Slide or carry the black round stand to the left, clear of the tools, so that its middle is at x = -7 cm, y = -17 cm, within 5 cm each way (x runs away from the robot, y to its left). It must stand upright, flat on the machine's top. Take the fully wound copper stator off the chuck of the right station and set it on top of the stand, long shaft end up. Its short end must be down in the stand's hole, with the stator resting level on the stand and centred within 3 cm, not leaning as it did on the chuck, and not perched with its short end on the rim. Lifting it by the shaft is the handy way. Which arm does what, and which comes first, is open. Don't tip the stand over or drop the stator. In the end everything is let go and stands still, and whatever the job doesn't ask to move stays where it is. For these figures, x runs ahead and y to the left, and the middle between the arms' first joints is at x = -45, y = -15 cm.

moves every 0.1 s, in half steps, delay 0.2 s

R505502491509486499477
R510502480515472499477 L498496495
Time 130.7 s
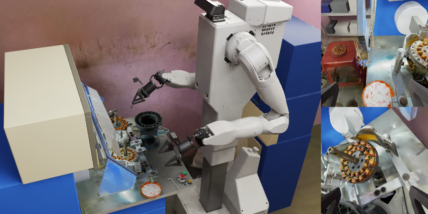C535 R458792680425561473501541591089e601786718 L500795561413537468465500594089e647782623

R510500478520464499487e445500629 L498496495
R506500483522464500500e432494641 L500498496
R508502479524460498500e419488647
R512502474526454499500e405482646
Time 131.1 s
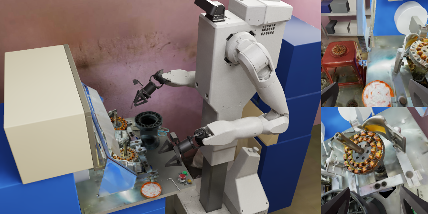C535 R461794676431564467487534593065e597786727 L500795561413537468465500594089e647782623

R512502474529452498500e384470657
R512502474531450497500e360454670
R514504473534446496500e330436680
R514506473536444494500e302416687
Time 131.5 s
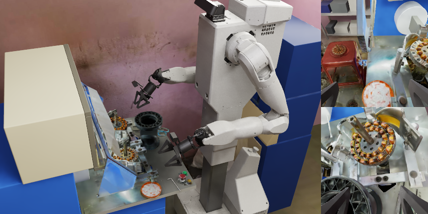C535 R463794671440569460467524591065e585783748 L500795561413537468465500594089e647782623

R516506474540440491500e272392688
R518508475545436489500e241366683
R514508486540446491500e264368664
R512510492542446490500e253352651
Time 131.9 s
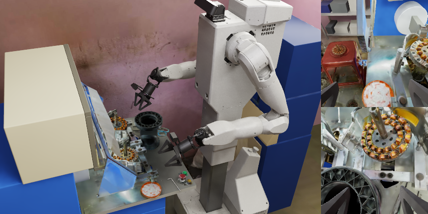C535 R465794666449574456452518586065e569778762 L500795561413537468465500594089e647782623

R511512500544446491500e253340634
R509512505544450491500e258336617
R504512512544452491500e262330599
R500512517546454492500e271328581
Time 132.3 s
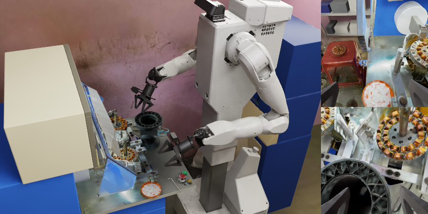C535 R469795660460579454437513577065e550770773 L500795561413537468465500594089e647782623

R496510522543454493500e283328562
R494508528541462494500e308338552
R490508533534470494500e341358543
R484506537529478496500e373376538
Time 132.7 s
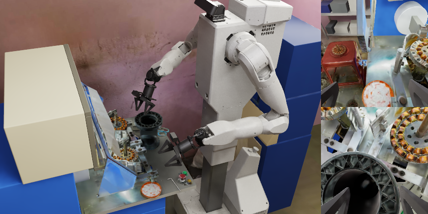C535 R471796657468584456428508569065e534760779 L500795561413537468465500594089e647782623

R481504540526484499500e401396531
R477500538519490501500e427418524
R476494530515496501500e451442518
R476490519507500503500e473466509
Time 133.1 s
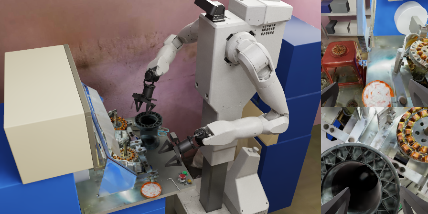C535 R472798659475589462421504561065e520749782 L500795561413537468465500594089e647782623

R481488506
R493494497
hold
hold
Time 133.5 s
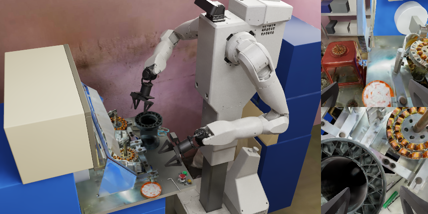C535 R469796662474590466421500561065e515744784 L500795561413537468465500594089e647782623

R496498499
hold
R497518497
R494534493
R496538492e482490496
R498520493e474476501
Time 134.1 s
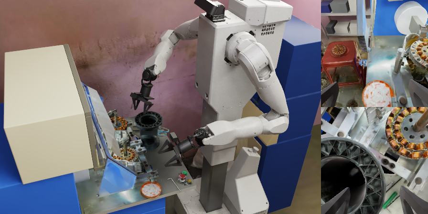C535 R468799662473590466421499561065e515744784 L500795561413537468465500594089e647782623

R489506494
R472500500498502506500
R486512497
R498518499e479480499
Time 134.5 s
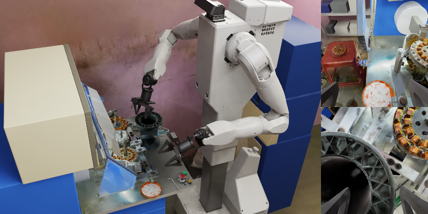C535 R467804661473590465421500561065e512742783 L500795561413537468465500594089e647782623

R501516498e473474498
R491506496e474476497
R473496498
R481500499
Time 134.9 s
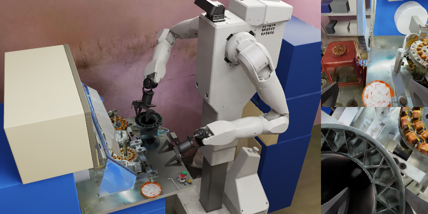C535 R470809660476591465420502560065e510741782 L500795561413537468465500594089e647782623

R496502500500500500460
R503502499500500500460e492492499
R501500498500500500467e492492499
R498498499500500500484
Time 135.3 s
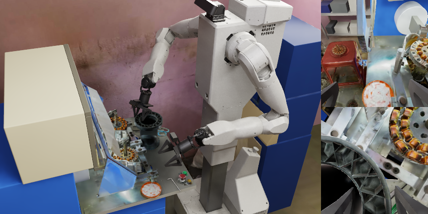C535 R467809660473590465421500561043e508739782 L500795561413537468465500594089e647782623

R496496500500500500484
R498496499500500500484
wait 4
R516488502
R535478503
R548464499
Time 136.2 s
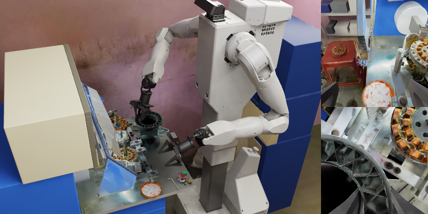C535 R468809661473590466421500561035e508739783 L500795561413537468465500594089e647782623

R550456491e494476511
R539452465e479492488
R520446441
R510446427493500506490
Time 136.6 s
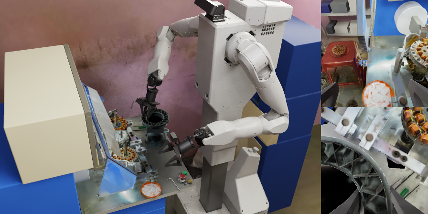C535 R479805662477592468421501561035e508738782 L500795561413537468465500594089e647782623

R521470416493498502490
R531496418494496498490e462530437
R525508426e459520440
R510498440
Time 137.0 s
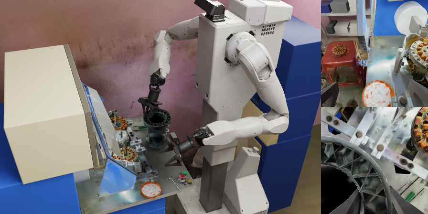C535 R481800651473591468421498561035e504742776 L500795561413537468465500594089e647782623

R493496455494502504490
R490508471494502504490e478496479
R498518482e478488485
R497504486
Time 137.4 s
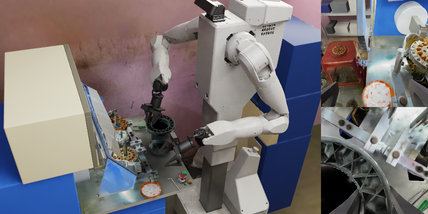C535 R484804642473591467421499561035e499746768 L500795561413537468465500594089e647782623

R489492483495502502490
R489496485495502502490
R496504488e481484493
R500506489e479482492
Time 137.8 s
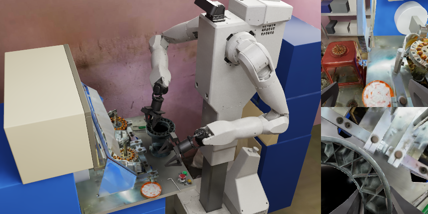C535 R484807642474591468421499561035e497744766 L500795561413537468465500594089e647782623

R493504491
R494508493
R500508494
R500504496
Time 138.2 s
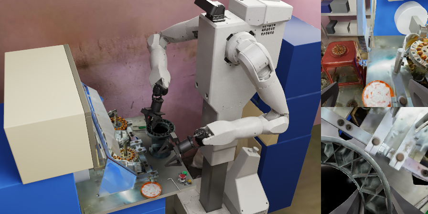C535 R484808640474590466420500561035e495742765 L500795561413537468465500594089e647782623

R499504497e491492496
Re493492497
hold
hold
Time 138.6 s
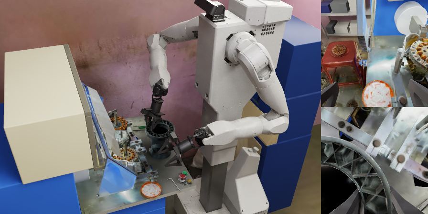C535 R484808639474590465420500561035e494742765 L500795561413537468465500594089e647782623

hold
hold
R503500499500500500528
R503500499500500500528
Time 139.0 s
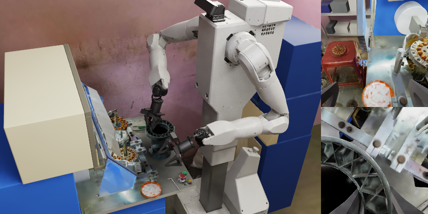C535 R484808639474590465421501561035e494742765 L500795561413537468465500594089e647782623

R501498498500500500522
R498494499499500502505
R498452499495500507500e488474508
R496412500492502510500e486464516
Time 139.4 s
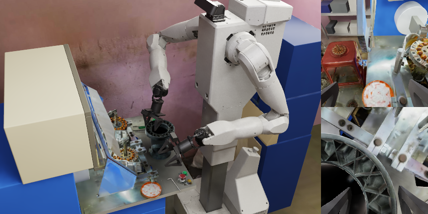C535 R484809639474590465420500561061e493741765 L500795561413537468465500594089e647782623

R469410510486504516500
R440438524483508522500
R446474535492508516500
R452496537493506512500
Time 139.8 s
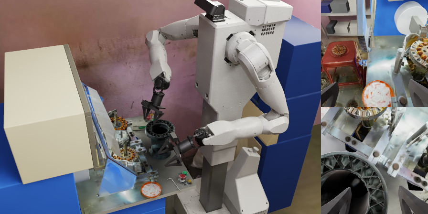C535 R481795639465584459422498562061e492737768 L500795561413537468465500594089e647782623

R441502533488504515500
R437508538488504515500
R431516549492508516500
R434514546490508515500
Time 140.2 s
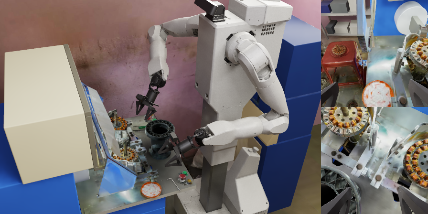C535 R470793644455576453424495565061e496732776 L500795561413537468465500594089e647782623

R438512539490506515500
R438512541490506515500
R434512539490506515500e525498524
R437512538490506515500e523502519
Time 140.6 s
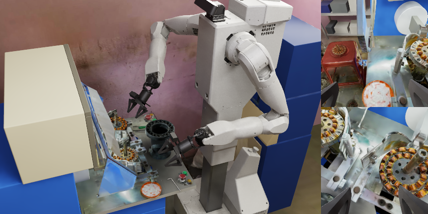C535 R455795651444565448428492569061e500728782 L500795561413537468465500594089e647782623

R438520524490506515500
R445526509491506514500
R446518501491506514500
R472510494493502506500
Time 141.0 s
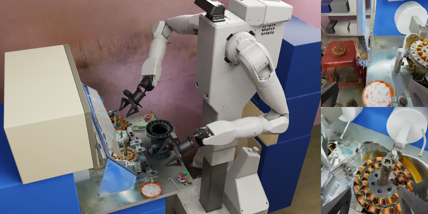C535 R443797657435555447432489572061e502729784 L500795561413537468465500594089e647782623

R481508487494500504500
R481506482493500506500
R482508480495502507500
R487508482
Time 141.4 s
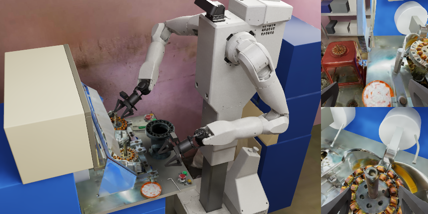C535 R436799655431547446434489574061e501732781 L500795561413537468465500594089e647782623

R490506486497500503500
R487502489
R486504491497502503500
R489504489e504518489
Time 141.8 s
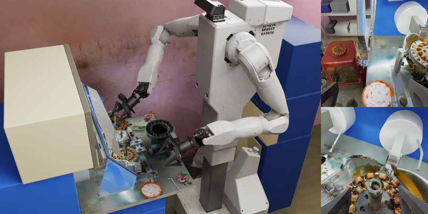C535 R433801653430545445434489575061e500735778 L500795561413537468465500594089e647782623

R492504488497500503500
R500506496
R505508498
R504504500
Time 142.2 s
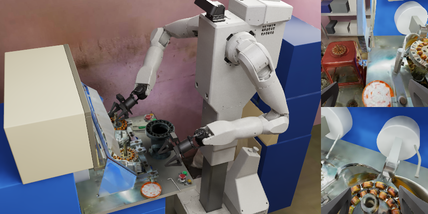C535 R431800651428542445436488576061e501737777 L500795561413537468465500594089e647782623

hold
hold
R505500498500500500478
R507500498500500500478
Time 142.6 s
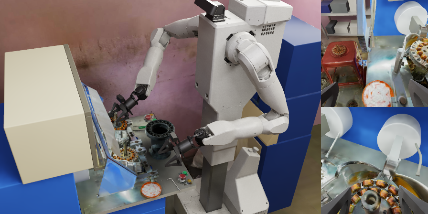C535 R431801651428542445436489576061e501737777 L500795561413537468465500594089e647782623

R507500498500500500460
R504500500500500500462
R502502501500500500474
R500502500500500500484
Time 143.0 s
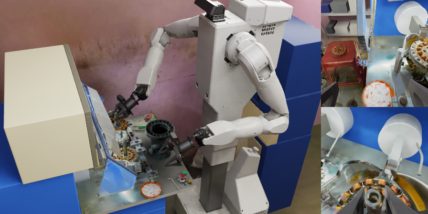C535 R432801651428542445435489575017e501737777 L500795561413537468465500594089e647782623

R500500500500500500484
R503500499500500500484
R480464490
R458428482
R449396477
R440360471495500509490
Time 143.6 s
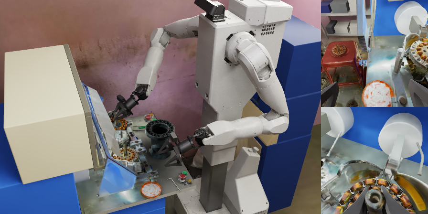C535 R432801651430548446435489575017e500736777 L500795561413537468465500594089e647782623

R445366471488500515490
R465344474483500517490e494478511
R487332482484500515490e503474520
R527338485483498511490
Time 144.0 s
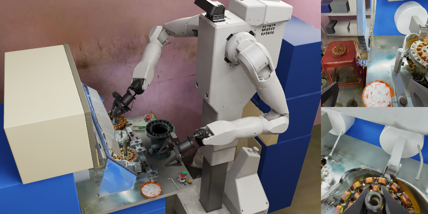C535 R429794649434552447433490574017e498733777 L500795561413537468465500594089e647782623

R556358482482494508490
R560386482483494506490
R552398481485494507490
R536398484483498511490
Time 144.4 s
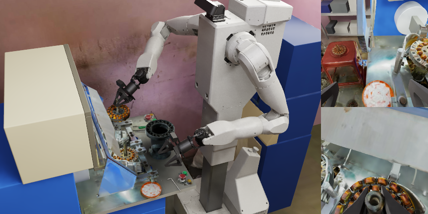C535 R439776648435551443432495573017e500729782 L500795561413537468465500594089e647782623

R536402477484498513490
R543408471484498513490
R548418469485498511490e506514496
R555430463486498510490e504528489
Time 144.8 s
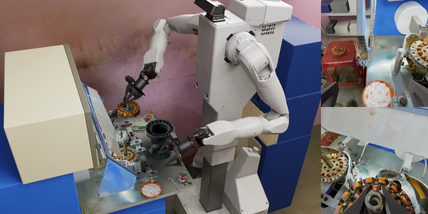C535 R451770647438551440430499571017e502727785 L500795561413537468465500594089e647782623

R560442459488500510490
R561448457488498510490
R560446454487496512490
R557444455487498512490
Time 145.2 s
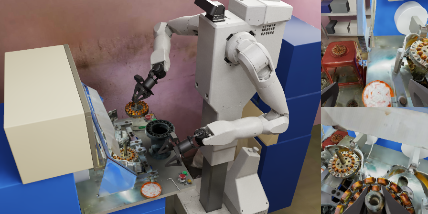C535 R464768643438551440430499572017e504732783 L500795561413537468465500594089e647782623

R555444456487500512490e508554467
R557454457487496512490e518556470
R558466458486492510490
R555474463486490508490
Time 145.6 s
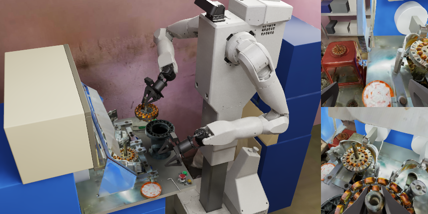C535 R479768637438550439429499571017e506741779 L500795561413537468465500594089e647782623

R529466473488494510490
R513460477487496512490e522530491
R505458476486494514490e526530495
R510466478488494510490
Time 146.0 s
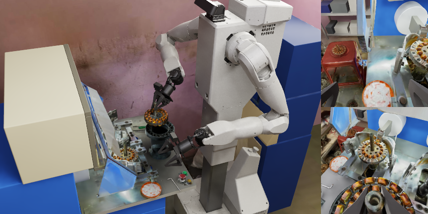C535 R489773633443551435425500566017e510747776 L500795561413537468465500594089e647782623

R516474480489494507490
R511468481489494507490
R499456480486496510490e518520496
R492450480485498511490e521522495
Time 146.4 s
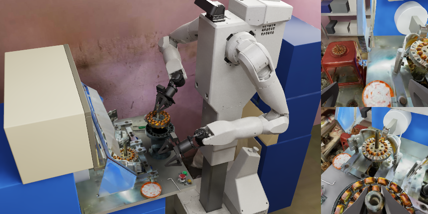C535 R494777632447552433422500562017e514751777 L500795561413537468465500594089e647782623

R496454483487500512490
R504464482488498508490
R503460482488496508490
R492450482486498510490e508512495
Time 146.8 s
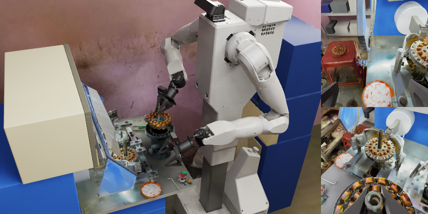C535 R495778632447551432421499561017e517753777 L500795561413537468465500594089e647782623

R485442484485500511490e508512495
R484444486486502510490
R489448485488502508490
R486446486488502510490
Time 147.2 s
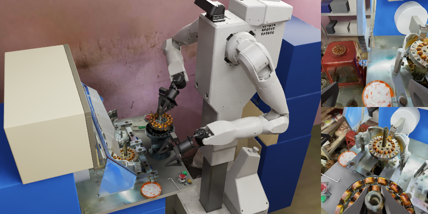C535 R496779631448550431420500560017e519754777 L500795561413537468465500594089e647782623

R487442484486502510490
R488450487488502508490
R492470493493500506490
R497490497
